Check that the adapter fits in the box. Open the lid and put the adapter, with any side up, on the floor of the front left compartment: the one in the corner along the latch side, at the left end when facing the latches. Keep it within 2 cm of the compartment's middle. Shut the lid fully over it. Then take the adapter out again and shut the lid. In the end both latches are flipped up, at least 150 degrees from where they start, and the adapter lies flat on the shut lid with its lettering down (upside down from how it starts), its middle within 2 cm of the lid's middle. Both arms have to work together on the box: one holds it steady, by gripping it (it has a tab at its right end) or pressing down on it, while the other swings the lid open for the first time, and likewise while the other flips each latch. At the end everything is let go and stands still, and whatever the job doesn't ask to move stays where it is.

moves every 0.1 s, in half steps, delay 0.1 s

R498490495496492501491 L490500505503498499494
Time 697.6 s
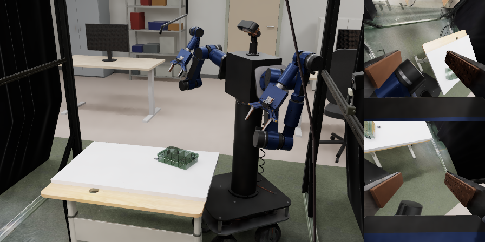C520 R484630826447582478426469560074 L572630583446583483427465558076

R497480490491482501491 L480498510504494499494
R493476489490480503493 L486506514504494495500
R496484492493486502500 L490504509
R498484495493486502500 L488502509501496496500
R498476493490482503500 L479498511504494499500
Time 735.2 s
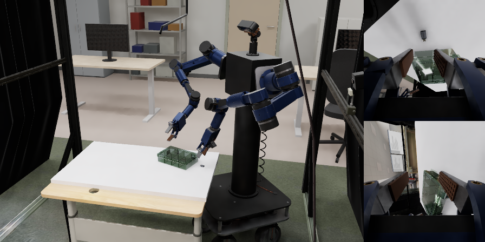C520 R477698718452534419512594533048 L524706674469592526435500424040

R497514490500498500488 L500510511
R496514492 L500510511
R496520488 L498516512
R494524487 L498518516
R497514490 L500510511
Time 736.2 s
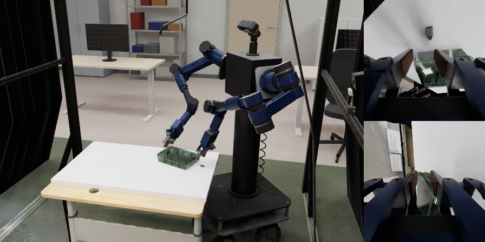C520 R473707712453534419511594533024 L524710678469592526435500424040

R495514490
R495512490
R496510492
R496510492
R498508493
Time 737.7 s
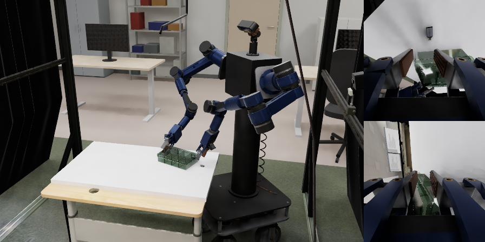C520 R471713707453534419511594533024 L524710678469592526435500424040

R498502495
R497502497
R499502497
R499500497
R499500497500498500476
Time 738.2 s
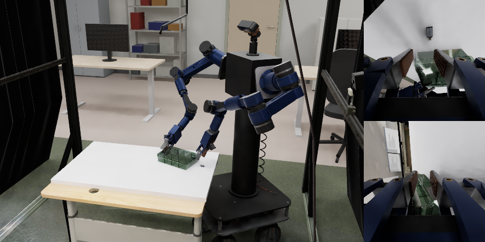C520 R470713706453534419512594533024 L524710678469592526435500424040

R501500498500498500476
R500500500500500500485
R500500500500500500495
R500500500500500500495
R500500500500500500495
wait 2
R503500499
hold
R503500497
R505500498
R503500499
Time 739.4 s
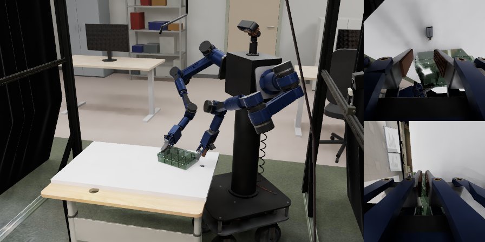C520 R471713705453534418512594533005 L524710678469592526435500424040

R501500498
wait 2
L500502500499498502500
L499504497
L498504499
L496504499
L496504499
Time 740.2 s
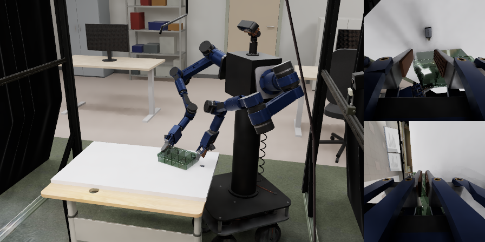C520 R471713705453534418512594533005 L523711678469592525436499423040

L496502499500498500500
L497500501
L495500502
L495500502
L495500502
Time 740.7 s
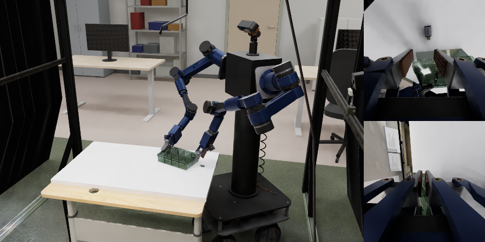C520 R471713705453534418512594533005 L523712678469592525436499423040

L497500503
L495500502
L500500500
L500500500
hold
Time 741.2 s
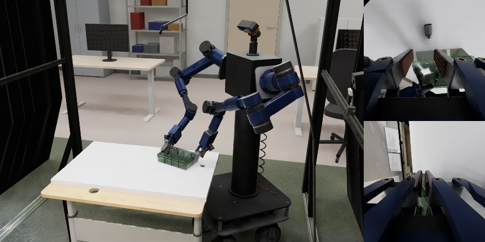C520 R471713705453534418512594533005 L522712679469592525436500423040

hold
L497500501
L495500502
L495496502
L497492503
L497488501
L496484501
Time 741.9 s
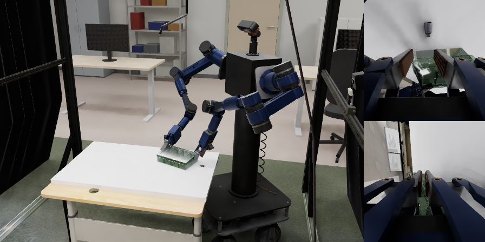C520 R470713705453534419511594533005 L522711679469592525437500422040

L496480501500496500500
L494478500500490500500
L493476502500482500500
L491476501500476500500
L491476501501474503500
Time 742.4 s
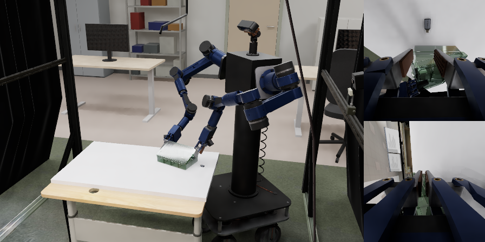C520 R470713705453534419511594533005 L520705679467592521446500416040

L490476498499474502500
L492462493499474502500
L494450487500470500500
L490452481500472500500
L484458479499474502500
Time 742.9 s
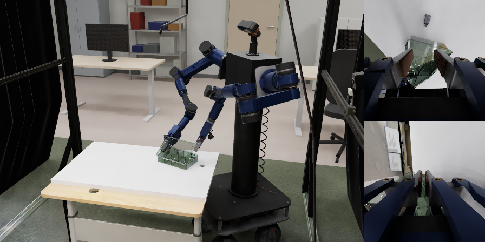C520 R470713705453534418511594533005 L518696677462592512470500405040

L479460471499484502500
L474460465
L476472468
L481482476
L484486479
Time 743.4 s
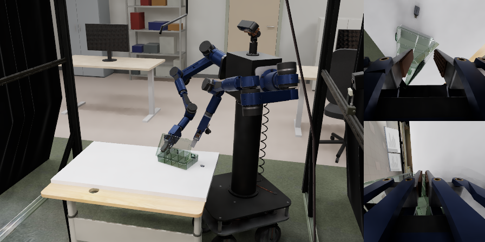C520 R470713705453534418511594533005 L513687669460591508479500402040

L482486479
L490492486
L488494487
L483492483
L480490478
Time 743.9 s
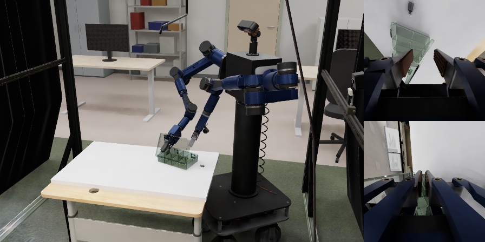C520 R470713705453534418511594533005 L510685665460591508479500402040

L483492481
L483494483
L478494484
L481494487
L493496491
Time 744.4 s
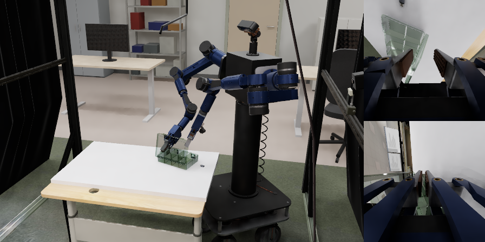C520 R470713705453534418511594533005 L505683661460591508479500402040

L498498493
L514486486
L529474479
L538466478
L542464479
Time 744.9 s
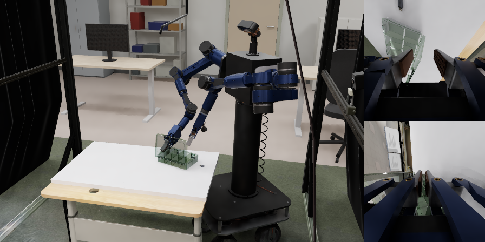C520 R470713705453534418511594533005 L509679657460591508479500402040

L544454514500500500488
L549444547500500500488
L546440561499502502491
L540438561
L519462535
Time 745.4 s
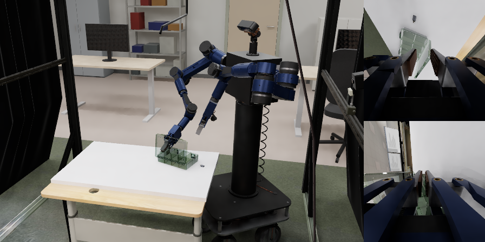C520 R470713705453534418511594533005 L521665664460591508480500402027

L503488510
hold
hold
L496510501499502497500
L489538502493508489500
L485576505489516479500
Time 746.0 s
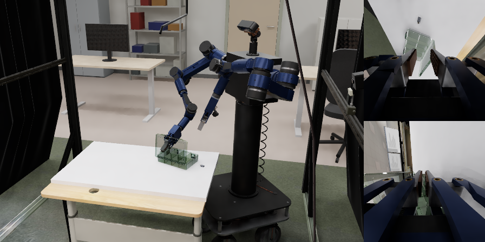C520 R470713705453534418511594533005 L522664668462592508478499403027

L492612510485522471500
L504636512484526467500
L521646518488528464500
L533638520491526465500
L538614518495520473500
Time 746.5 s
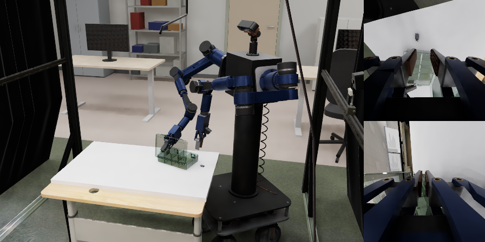C520 R470713705453534418511594533005 L522695670489599501454496411027

L531572513498512482500
L514528507498504493500
L504506501
hold
hold
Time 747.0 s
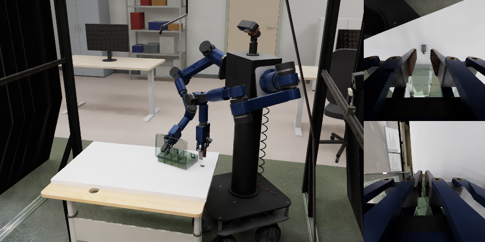C520 R470713705453534418511594533005 L527708672500600500448500415027

hold
L497518501
L497556501500498500500
L502566501
L506534500
L504508499
hold
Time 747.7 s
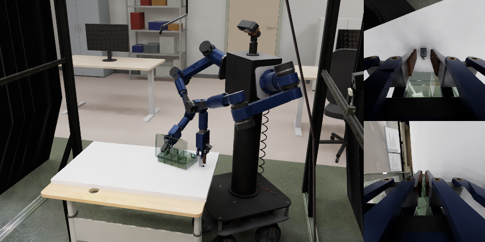C520 R470713705453534418511594533005 L527717672500600499448499414027

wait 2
L500502500
L500504500
L500504500
L500504500
L500506500
L499506502502498501500
L500506500
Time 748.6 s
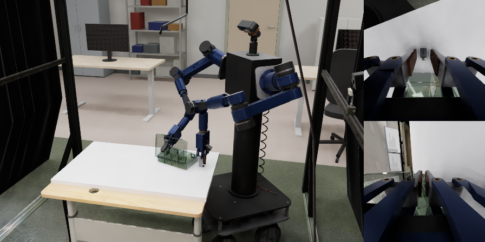C520 R470713705453534418511594533005 L527719672500600500449500414027

L501504498
L500504500
L500506500
L500506500
L500504500
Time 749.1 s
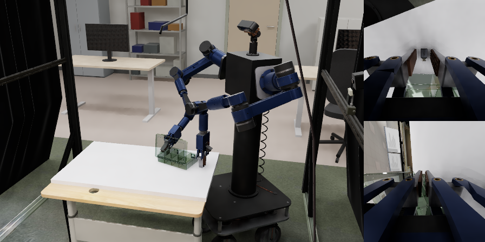C520 R470713705453534418511594533005 L527720672500600500449500414027

L500504500
L500506500
L500506500
L500500500
hold
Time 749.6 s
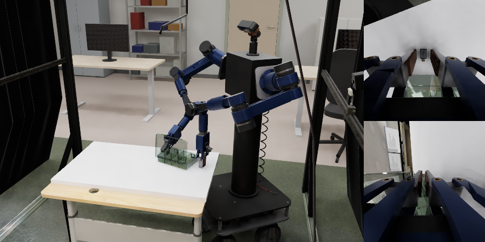C520 R470713705453534418511594533005 L527720672500600500449500414027

L498508506
L499508508
L499500502500500500492
L500500500500500500500
L500500500500500500504
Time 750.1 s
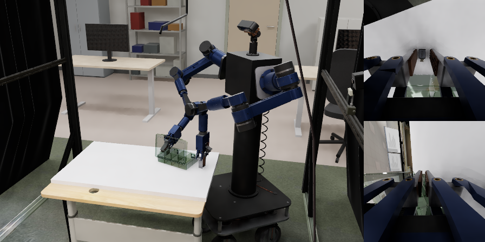C520 R470713705453534418511594533005 L527720671500600500450500414022

L499512504500500500508
L501510503500500500506
L499500502
L501490504
L509504510
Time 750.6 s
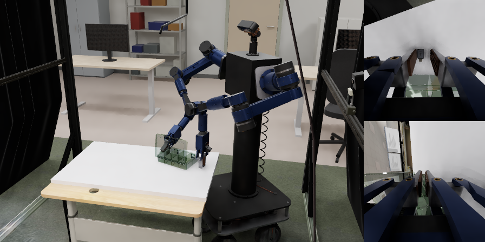C520 R470713705453534418511594533005 L526720670500600499450499413026

L503508503
L500504500
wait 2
L501500503
L501502503
L501502504
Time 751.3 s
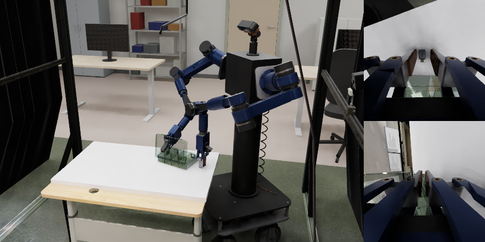C520 R470713705453534418511594533005 L527720671500600500450500414026

L501500504
L502500505
L502500505
L501502503
hold
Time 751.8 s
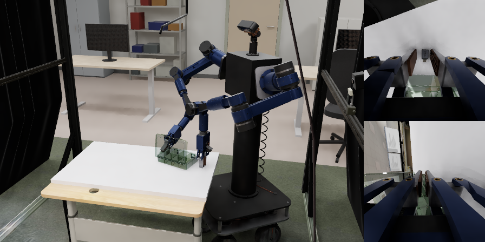C520 R470713705453534418511594533005 L527720672500600500450500414026

L500504500
L500500500
L500500500
L500500500
L500498500
L501496498
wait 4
L500498500500500500491
L500498500500500500491
L500498500500500500484
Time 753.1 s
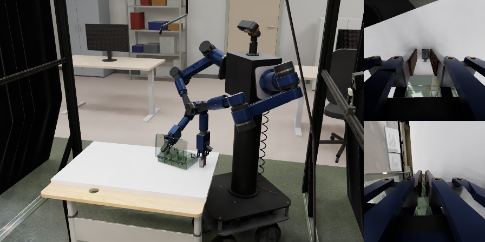C520 R470713705453534418511594533005 L527720672500600500449500414021

L500500500500500500491
L500500500500500500495
hold
hold
hold
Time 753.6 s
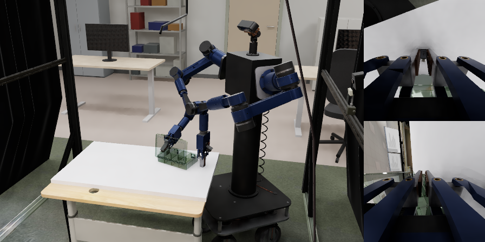C520 R470713705453534418511594533005 L527720672500600500449500414012

L500496500500500500505
L500494500
L500458500
L500422500
L494408500
L496408501
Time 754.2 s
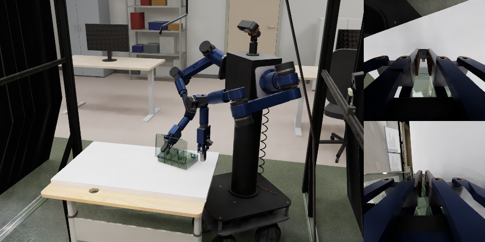C520 R470713705453534418511594533005 L528709673500600500450500414012

L496446499
L496484499
hold
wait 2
L490502505
L467508522500504500500
